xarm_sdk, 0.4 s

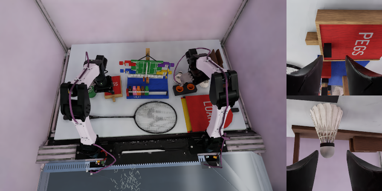R 410 -360 81, 15 -44 -89, 96 27 3, 50. L 353 223 69, 3 0 -100, 99 11 3, 38. Camera -184 38 978, 47 -1 -88, -4 -100 -2
right.set_servo_cartesian([409.6, -360.0, 81.3, 178.2, 27.4, 104.7])
right.set_gripper_position(492)
left.set_servo_cartesian([352.7, 222.8, 68.6, 178.1, 0.3, 96.3])
left.set_gripper_position(374)

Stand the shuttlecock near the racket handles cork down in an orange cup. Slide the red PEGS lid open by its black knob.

right.set_servo_cartesian([403.1, -364.1, 70.3, 180.4, 27.2, 106.0])
right.set_gripper_position(493)
left.set_servo_cartesian([346.0, 221.8, 57.4, 179.4, -0.1, 95.7])
left.set_gripper_position(372)
